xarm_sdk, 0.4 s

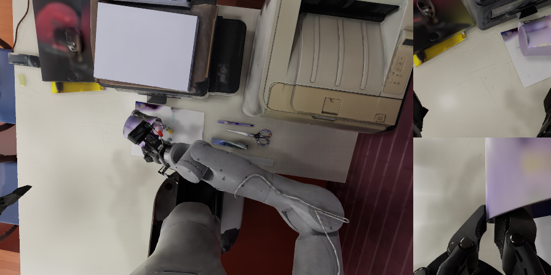R 292 202 129, -4 82 -57, 66 -41 -63, 7. L 259 446 359, 76 -33 -55, -40 -92 -1, 121. Camera 438 -35 747, -14 3 -99, 8 -100 -5
right.set_servo_cartesian([291.7, 201.9, 128.6, -132.1, -31.8, 28.2])
right.set_gripper_position(50)
left.set_servo_cartesian([259.4, 446.1, 359.2, -179.3, -56.4, -24.2])
left.set_gripper_position(850)

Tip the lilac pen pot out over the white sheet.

right.set_servo_cartesian([273.6, 133.2, 153.2, -148.6, -19.0, 43.7])
right.set_gripper_position(0)
